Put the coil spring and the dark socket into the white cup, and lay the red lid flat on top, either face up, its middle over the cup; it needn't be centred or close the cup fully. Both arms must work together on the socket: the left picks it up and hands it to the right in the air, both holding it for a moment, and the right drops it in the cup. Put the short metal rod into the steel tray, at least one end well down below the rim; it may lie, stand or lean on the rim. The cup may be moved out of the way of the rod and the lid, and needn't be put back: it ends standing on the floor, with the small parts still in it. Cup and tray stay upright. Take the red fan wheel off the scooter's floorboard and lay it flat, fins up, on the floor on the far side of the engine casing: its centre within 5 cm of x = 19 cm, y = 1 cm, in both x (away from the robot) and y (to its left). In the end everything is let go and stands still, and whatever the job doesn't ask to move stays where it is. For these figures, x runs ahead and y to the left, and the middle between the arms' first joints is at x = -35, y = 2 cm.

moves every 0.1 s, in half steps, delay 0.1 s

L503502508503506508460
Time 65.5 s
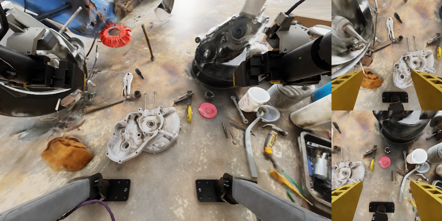C560 R563558308499587549600499503093 L428556307498588548600503498093

L505502516508510514460
L511504537519522531480
L515496552530532545500
L518488572542542564500
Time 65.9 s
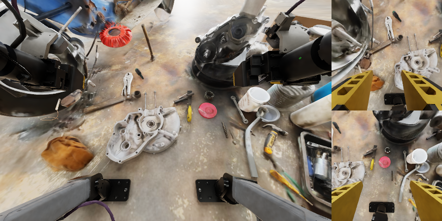C560 R563558308499587549600499503093 L430560310496587548599509491054

L516476589553546575500
L517470606561546584500
L515464617566544588500
L518456628569540591500
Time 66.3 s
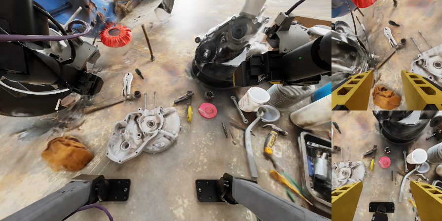C560 R563558308499587549600499503093 L437565320486575564585543469054

L519446632571536591500
L523438634573530590500
L526440637572524586500
L529444632568518581500
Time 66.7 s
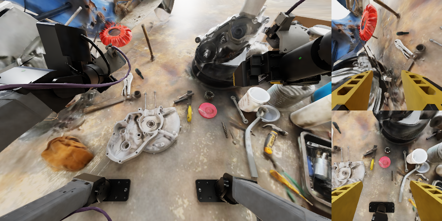C560 R563558308499587549600499503093 L442569337477549584550580467054

L530440623566512575500
L527432609563506565500
L524428596560502554500
L511428573550500537500
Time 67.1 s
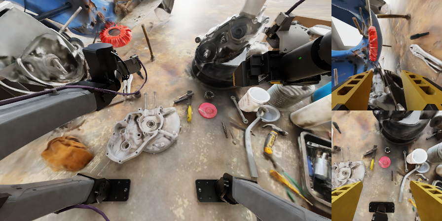C560 R563558308499587549600499503093 L448572356474522594514597481054

L503430556540498525500
L500426533533498513500
L499424521529496505500
L499434511524498502500
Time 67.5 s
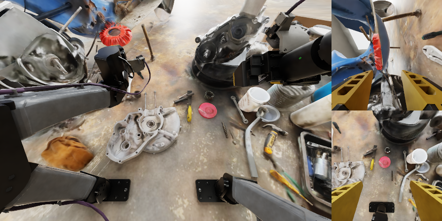C560 R563558308499587549600499503093 L450571363474508596499600492054

L497446510520496500500
L497454510516496498500
L499458508516498498500
L498466507513498497500
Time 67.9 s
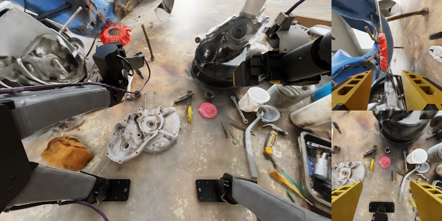C560 R563558308499587549600499503093 L450567364474503596499600497054

L498480504509498498500
L500494503
hold
hold
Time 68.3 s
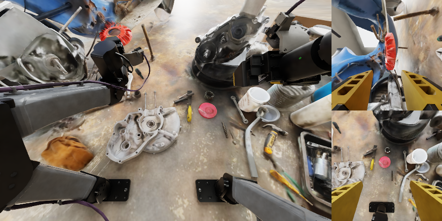C560 R563558308499587549600499503093 L450563364473498596500600502054

hold
hold
L497506512504500505500
L493510523512500509500
L487512545518502514500
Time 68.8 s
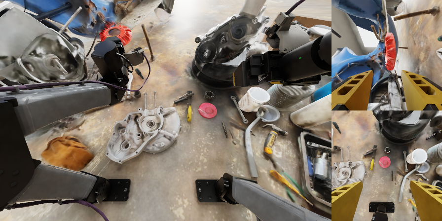C560 R563558308499587549600499503093 L450564365473497596499600503054

L477508558524502517500
L474488564521502511500
L483468559519506508500
L494458548515508503500
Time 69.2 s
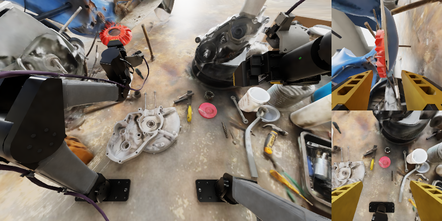C560 R563558308499587549600499503093 L445570375469490595492599508054

L501466540510510503500
L503490526502510503500
L504508515497508502500
L503516508495508504500
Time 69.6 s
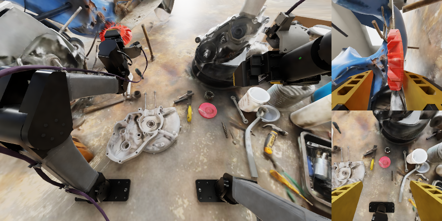C560 R563558308499587549600499503093 L444563380470483594492598516054

L505514506495508504500
L505514506495508504500
L505514506497508502500
L504514505496506501500
L502510503
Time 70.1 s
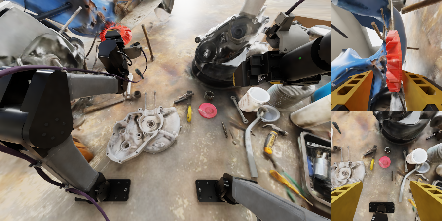C560 R563558308499587549600499503093 L445564381472483594491598515054

L501506502
L500506500
L500506500
L500506500
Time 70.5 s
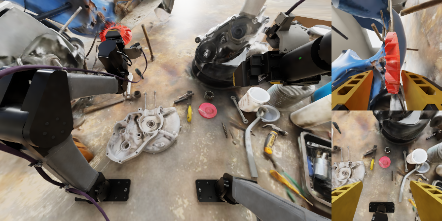C560 R563558308499587549600499503093 L445564381474483595491598515054

L499506498
L499504498
hold
hold
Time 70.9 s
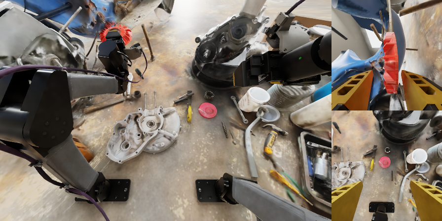C560 R563558308499587549600499503093 L445565381474484595491599514054

hold
hold
hold
L499498498500500500460
L499500498500500500460
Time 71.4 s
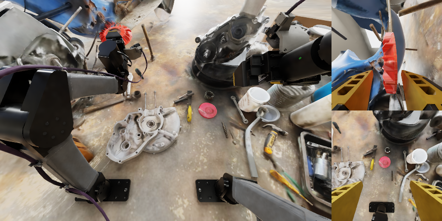C560 R563558308499587549600499503093 L445565381474485595491599514044

L499498498500500500465
L499498498500500500485
L499498498500500500486
L499500498500500500486
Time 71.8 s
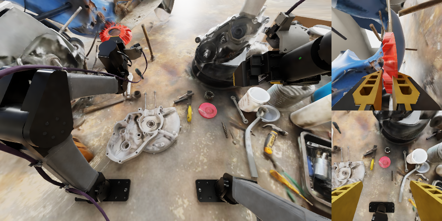C560 R563558308499587549600499503093 L445565381474485595492599514014

L499498498500500500486
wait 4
L501492494
L504484489
L514480469
L523474452
L541472425
L555468408
L571468383504500499490
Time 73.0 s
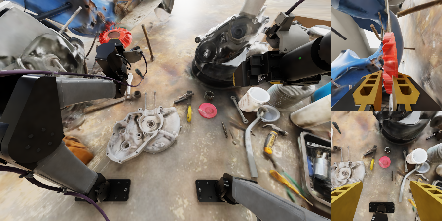C560 R563558308499587549600499503093 L447565374474488596492599511014

L574468371504500499490
L571478373496506498490
L566486383486510495490
L579516426472518494490
